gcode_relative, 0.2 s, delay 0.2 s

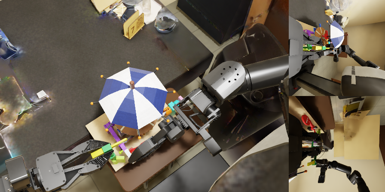R 247 141 115, -1 97 -25, 2 26 97, 16. L 292 184 194, -12 -96 -26, -99 13 -1, 15. Camera 134 182 787, 35 -24 -91, -58 -82 0

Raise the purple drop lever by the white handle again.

T1 G91 G1 X-1.0 Y-0.6 Z-1.0 A-0.2 B0.2 C0.0 S0.0
T2 G91 G1 X0.0 Y0.0 Z0.0 A0.0 B0.0 C0.0 S0.0
